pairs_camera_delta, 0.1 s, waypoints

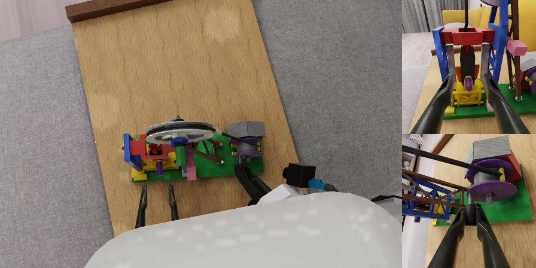R 68 61 704, -49 -60 63, 76 6 65, 12. L -66 90 657, -2 -98 20, 100 -2 0, 33. Camera 781, 0 -20 -98

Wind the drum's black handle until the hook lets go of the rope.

R: position x=+6 y=-1 z=-4 rotation rx=+0.3 ry=-0.1 rz=-0.3 grip=-12 | L: position x=+0 y=-1 z=+0 rotation rx=+0.0 ry=+0.0 rz=+0.0 grip=+1
